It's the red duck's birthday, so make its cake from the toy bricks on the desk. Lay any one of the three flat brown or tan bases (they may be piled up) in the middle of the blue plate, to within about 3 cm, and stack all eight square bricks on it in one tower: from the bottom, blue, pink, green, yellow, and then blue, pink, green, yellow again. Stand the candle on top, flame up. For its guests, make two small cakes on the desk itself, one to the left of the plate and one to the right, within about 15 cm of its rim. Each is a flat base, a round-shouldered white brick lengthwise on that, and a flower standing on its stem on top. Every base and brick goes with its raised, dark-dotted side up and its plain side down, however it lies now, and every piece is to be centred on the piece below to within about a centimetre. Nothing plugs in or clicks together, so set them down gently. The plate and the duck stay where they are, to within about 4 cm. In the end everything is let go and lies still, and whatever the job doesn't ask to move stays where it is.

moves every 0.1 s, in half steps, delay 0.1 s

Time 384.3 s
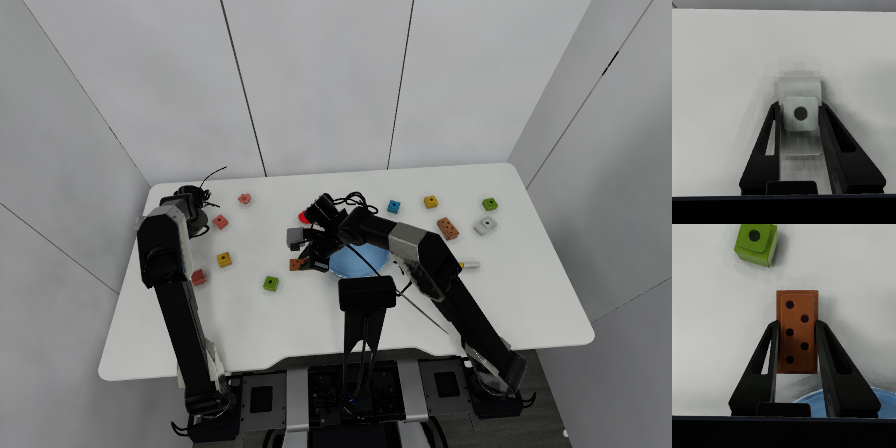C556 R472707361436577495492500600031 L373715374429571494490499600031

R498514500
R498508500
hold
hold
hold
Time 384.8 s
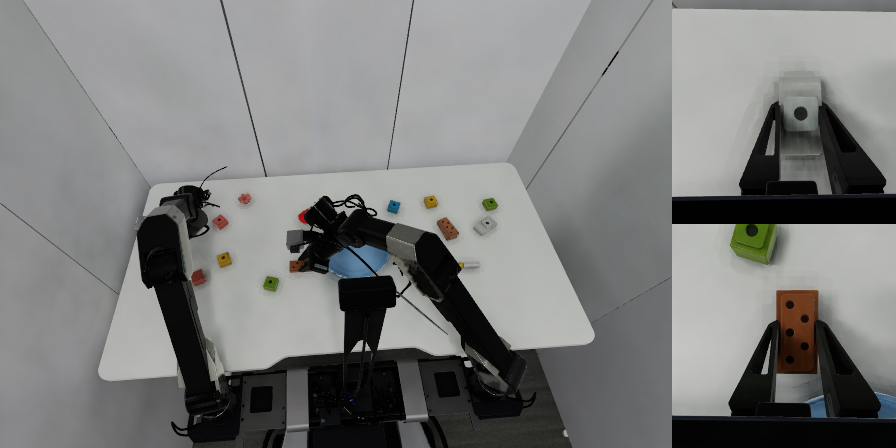C556 R471709361436577494492501600031 L373715374429571494490499600031

R500510500502498501490
R500522500
R503526497
R501522498
R500516500
R500512500
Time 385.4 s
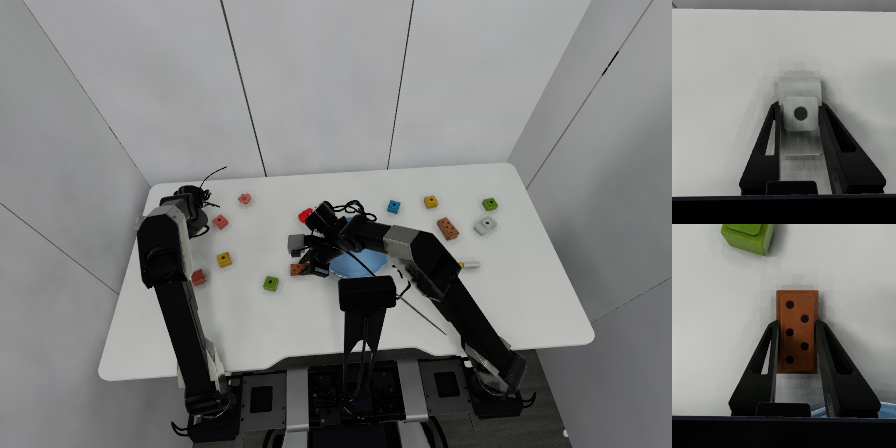C556 R471714360436577495492500600031 L373715374429571494490499600031

R500506500
R502504500
R500502500500500500516
R500500500500500500516
R500500500500500500511
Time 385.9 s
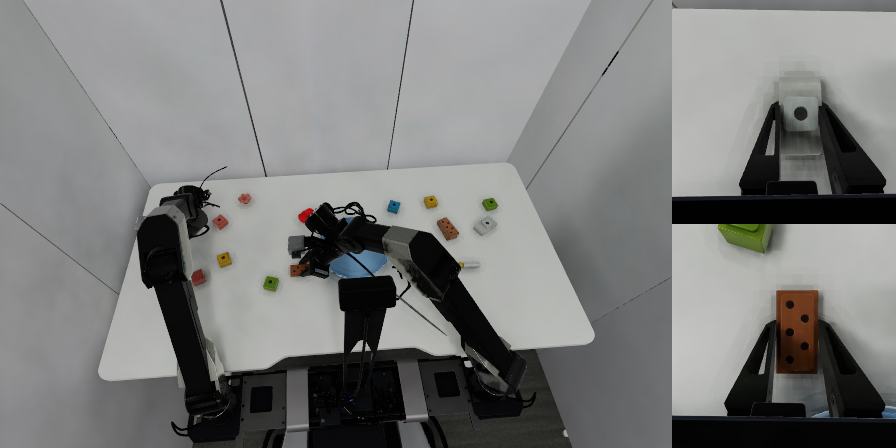C556 R471715360436577495492500600039 L373715374429571494490499600031

hold
hold
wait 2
R504492499 L502486500498502500490
R508484500 L502470500
R511474502 L504464499492512494490
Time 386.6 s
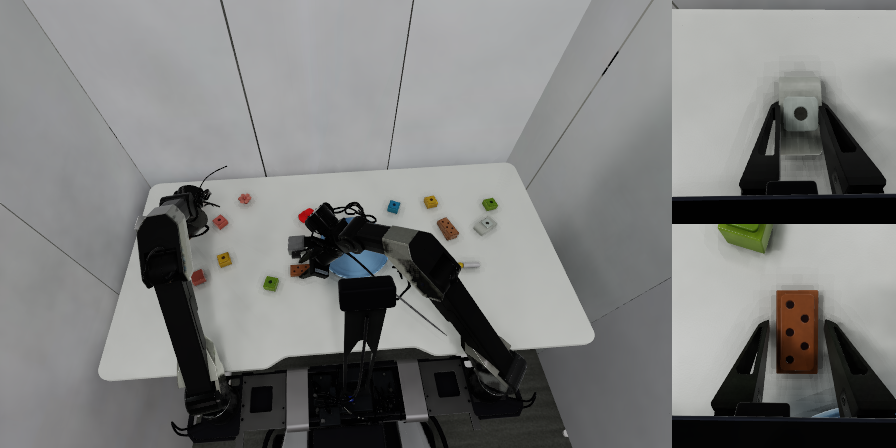C556 R472715360436577495492500600045 L373714373430571493491501600031

R513462503502504501500 L505464503489522488490
R518452508502510501500 L508464500489526486490
R525448509500514502500 L512464499488526484490
R540452513500520502500 L516466496488528484490
R551458515500522502500 L516468498490530484490
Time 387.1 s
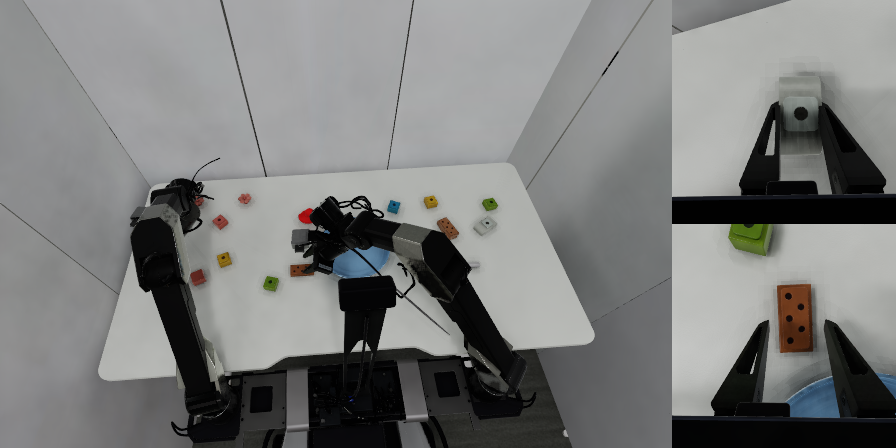C556 R476707361436577499498500600045 L376710373440580497514515598031

R560462519500524502500 L518472498490530486490
R565466522500524502500 L520472497490530486490
R569472523502524501500 L521476495490530486490
R571478522502524501500 L521476495490530486490
R573482520500524500500 L523478494493532487490
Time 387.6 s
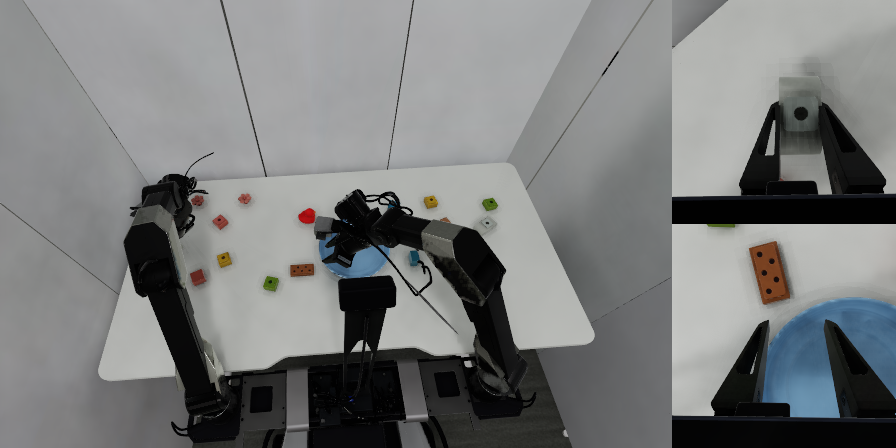C556 R490701365437577512519500598045 L382707373453588502544522587031

R573484522500524500500 L524478496493532487490
R571486522500522502505 L525478494495532487490
R573490522500522502505 L526480496495532487490
R573492522500524502500 L525480494495532487490
R573492522500522502500 L525482494495534487490
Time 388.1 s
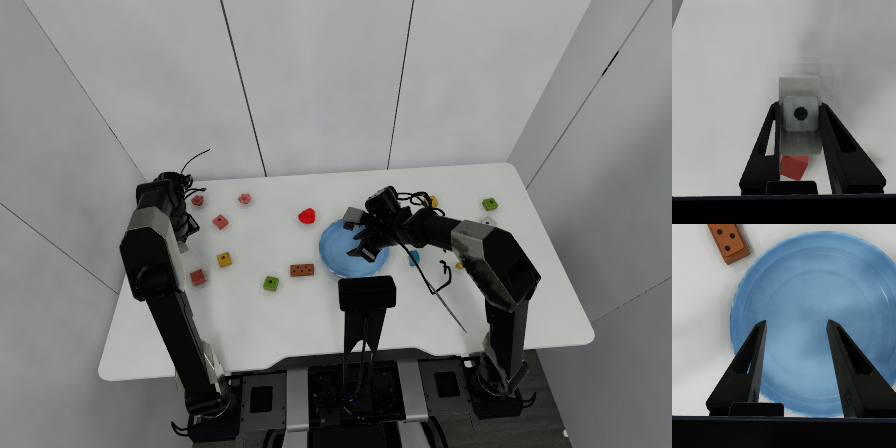C556 R507699370441577524537500593050 L389705372468595506571519567031

R573494522502522500500 L525484494497534488490
R573496524502522500500 L527484494497534488490
R573496522500522502500 L529484493497534488490
R573496522500522502500 L529486493497534488490
R573498522500522502500 L530486495500534490490
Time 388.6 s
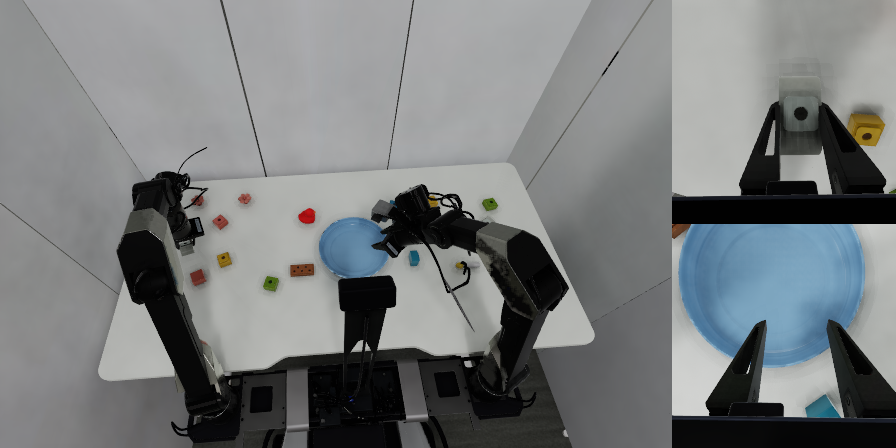C556 R525699375446577534553500585050 L397703371484598509591511540031

R573500522500522502500 L530486495502536489490
R573500522500522500505 L532486495501536487490
R573500522500522500505 L533488492501534487490
R571500522502522501500 L533490492504536489490
R573502520502522501500 L533488492504536489490
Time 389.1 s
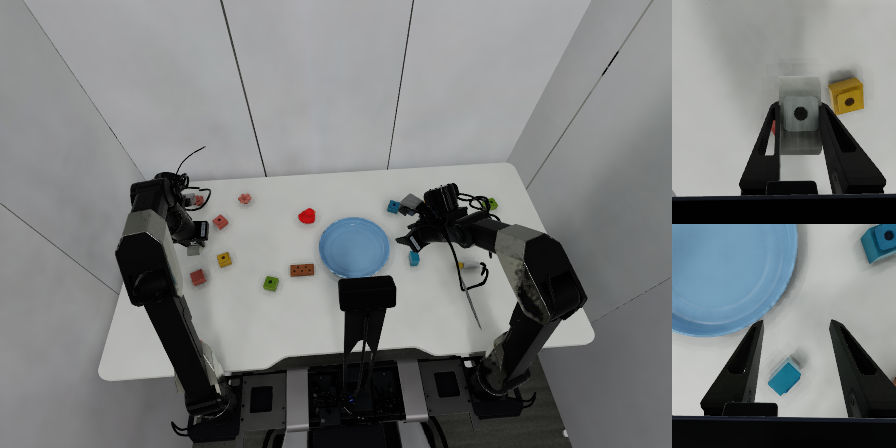C556 R542700381453577543568500574054 L404702370500599512600499508031

R573504520500522500500 L533490492505536488490
R573504522500522500500 L533490492505536488490
R573504522500522502500 L535490492506534490490
R573504520500522502500 L537492493508536490490
R566504519502520500500 L539494493507538488490
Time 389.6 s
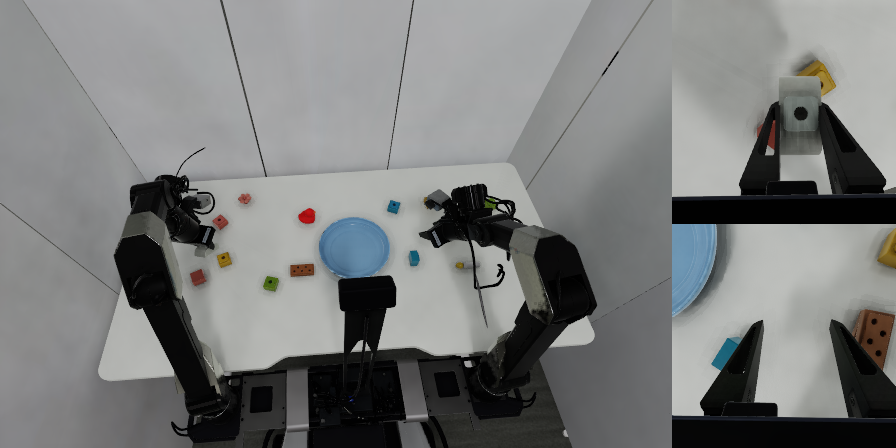C556 R559702386462577551580501560054 L412701369516598513596487475031

R562504518502518500500 L537492493507536488490
R555504516500516502500 L537494491510534489490
R550506513500516502500 L541496490510536489490
R542506511500512500500 L541494492512536489490
R535508510500508500500 L539494493512534489490
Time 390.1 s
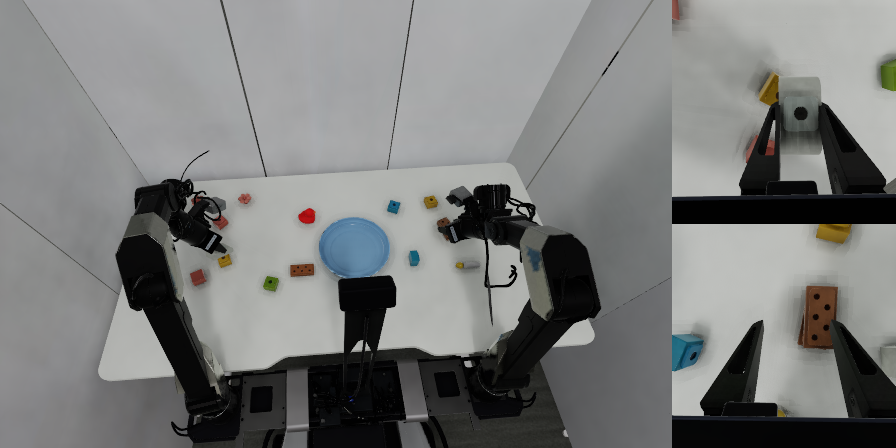C556 R572703389469576556588500548054 L422701367532594513581480445031

R527506508 L539496493514534489490
R522504507 L541496492516536488490
R513502503 L541496492516534488490
R507500502 L543496492516534488490
L543498492516534488490
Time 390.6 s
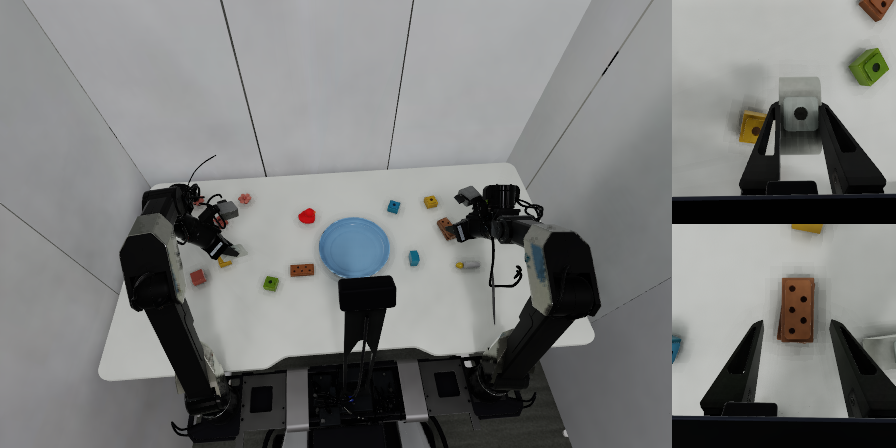C556 R577704391470576557589501546054 L431701366548587511557479421031

L543498490518532488490
L545500489520532487490
L545500489520532487490
L547500491520532487490
L549502490520532487490
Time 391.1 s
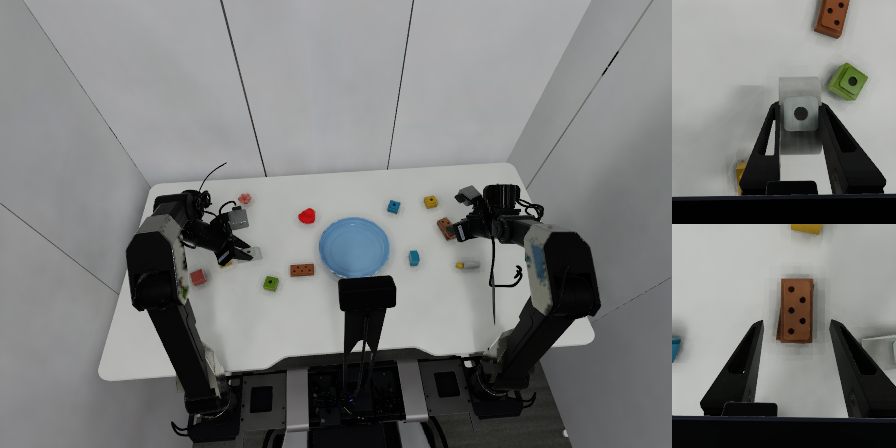C556 R577704391470576557589501546054 L442702364562578509530488405031

L551504488520528489490
L553506487518526490490
L551506488511516495490
L543508490506506499490
L535504490
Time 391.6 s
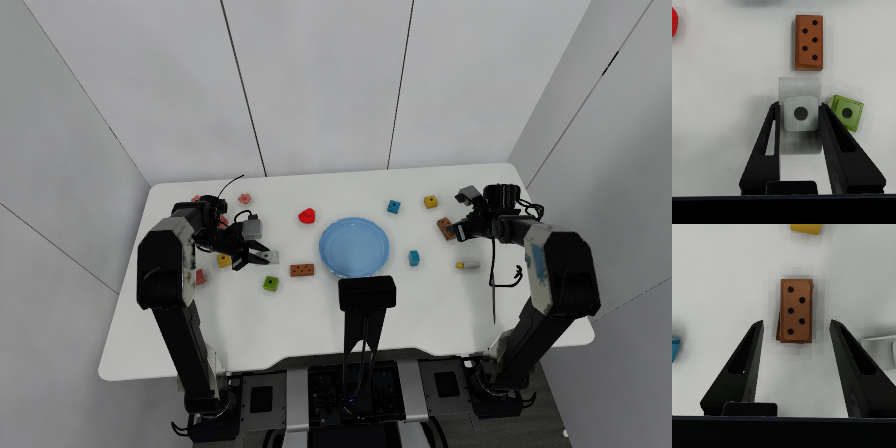C556 R577704391470576557589501546054 L453704363570571507511498401031

L529502491
L525500492
L517498494
L511502495
L508506498
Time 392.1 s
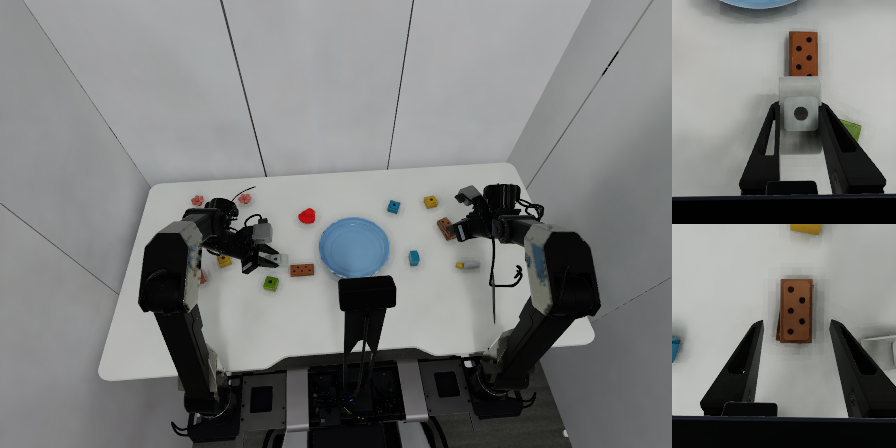C556 R577704391470576557589501546054 L458705362571570507510499401031

L509510496
L509512496
L507510496
L505504497
L503498497
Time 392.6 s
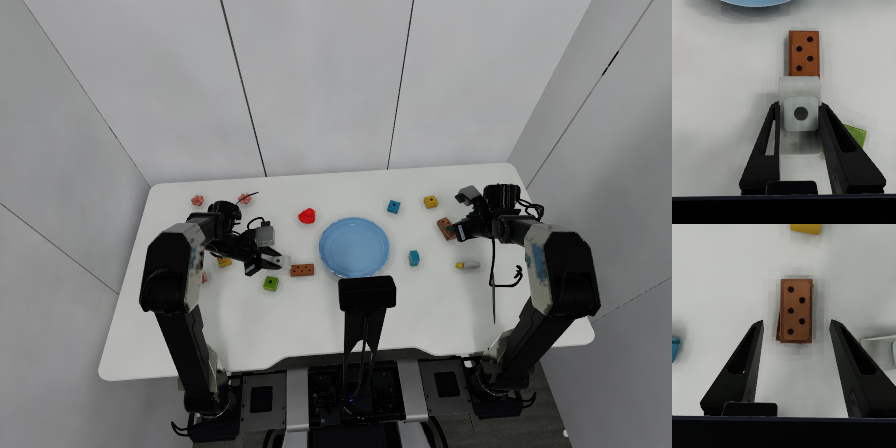C556 R577704391470576557589501546054 L459708361571570507510500401031

L503498497
L503498497
L503498497
hold
hold
hold
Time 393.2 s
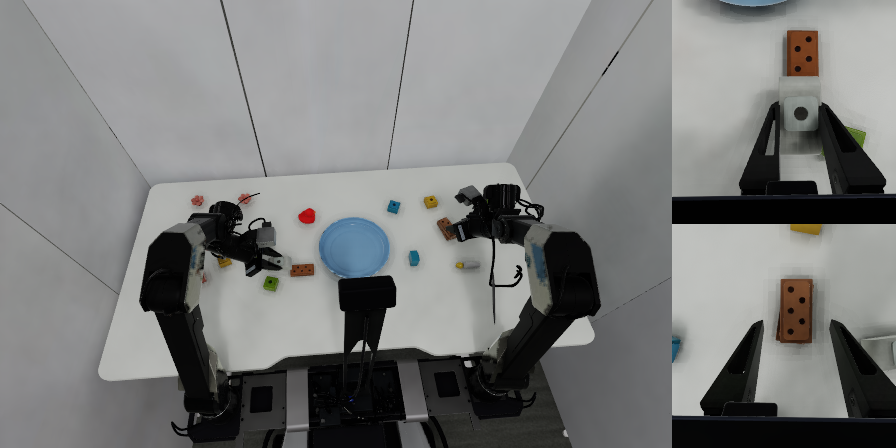C556 R577704391470576557589501546054 L460708361571571507510500400031

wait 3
R499508502 L512500499
R499514506 L527502500
R498520509 L540502497
R496524509 L546502495
R494526510 L546504495
R492526510 L544506496
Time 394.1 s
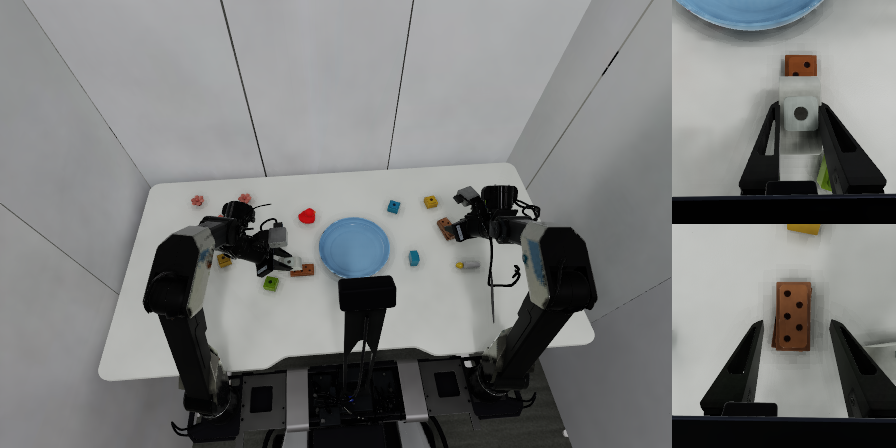C556 R577707393470576558589500546054 L468709361570571507510500401031

R492524508 L534512496
R494522508 L524514496
R495518505 L512516497
R495516505 L504518499
R495512503 L500512500
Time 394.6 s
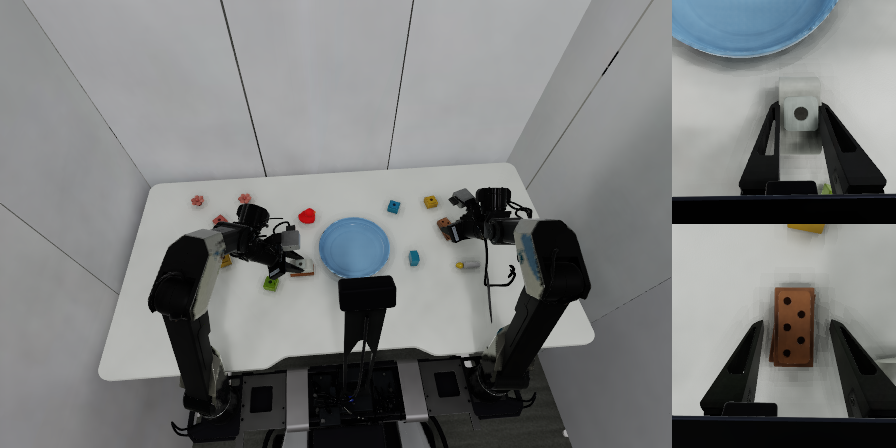C556 R576712395470576557589501546054 L474711360571570508510501400031

R495510503 L500508500
R496506501498500499464 L500504500499502502516
R498504500498500499464 L500504500499502502516
R498502500500500500478 L500502500498500500511
R498500500500500500488
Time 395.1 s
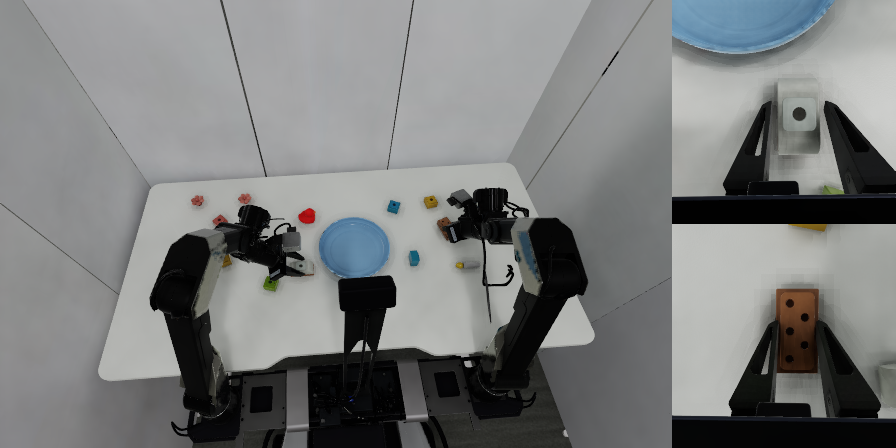C556 R576713396470577557589501546031 L474712360570571506509500400045

R498500499500500500488
R498500499500500500488
hold
R500492500 L492486500
R500484500 L481470498
R498474500 L477460506502488500500
R497464503502502500490 L474456512502476500500
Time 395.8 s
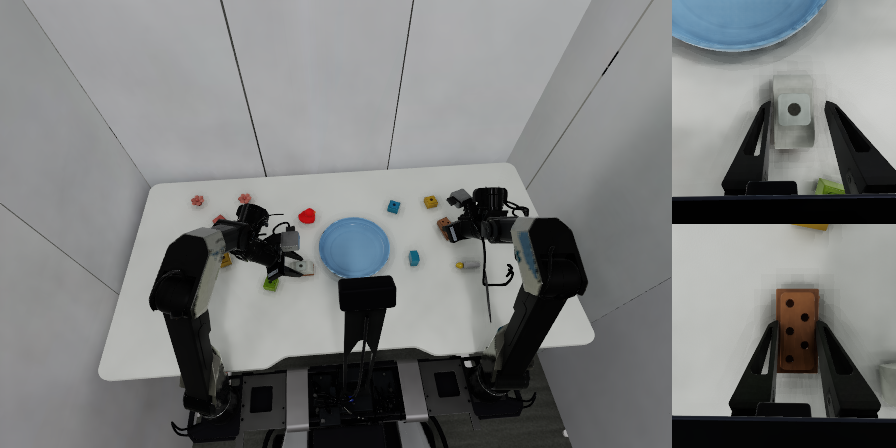C556 R575713396470577556589501546031 L473710359570572505510498401046

R481464507504506499490 L467460518502468501500
R469466507502506500490 L458464524504464501500
R452474505502504500490 L449472529502462501500
R447478509502506501490 L446478531502460501500
R442488508502506501490 L443484536502460500500
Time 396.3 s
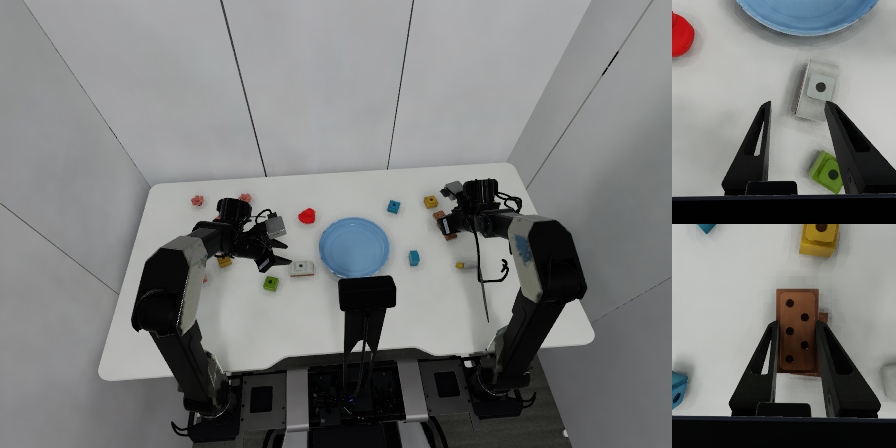C556 R569706397474577558592501540031 L464702365564572525538498408046

R445494509502506500490 L440486535500460500500
R448506508500504500490 L439490537500460502506
R455510509500502500490 L439492539500460502506
R466516506500502500490 L437494540500460502505
R474518504 L436496540500462502500
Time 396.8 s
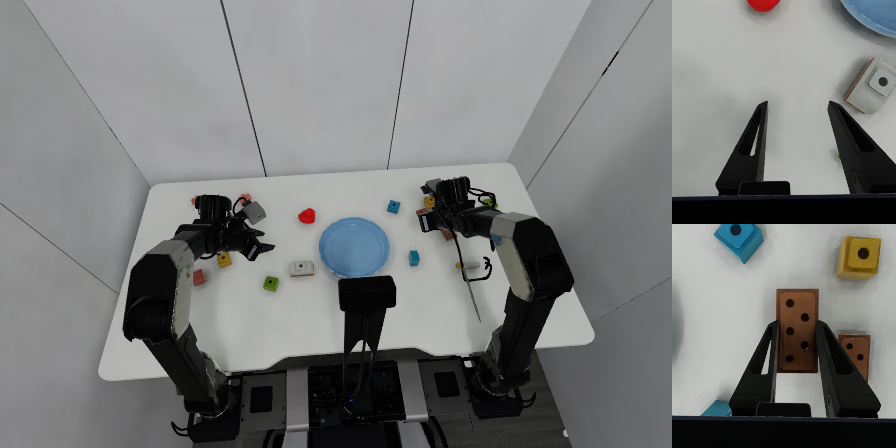C556 R558707399477577559594501535031 L450700375551574544568497426051

R484518502 L436496542500462500500
R492518500 L436496544500460500500
R498512500 L435502544500460502500
R500506500 L435502544500460502500
L433504545500460500505
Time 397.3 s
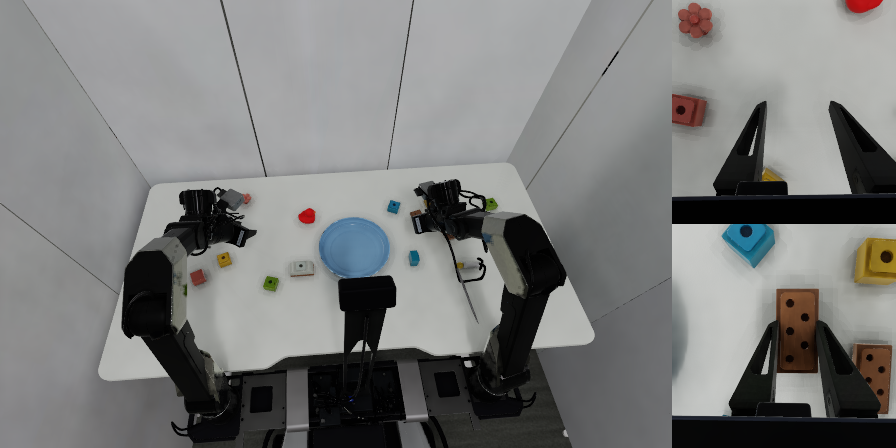C556 R555710400477577560594501535031 L435700384532575558589498454052

L433504545500462500505
L433506545499462502505
L433506547499460502500
L460504530500476500500
L459508528500478500500
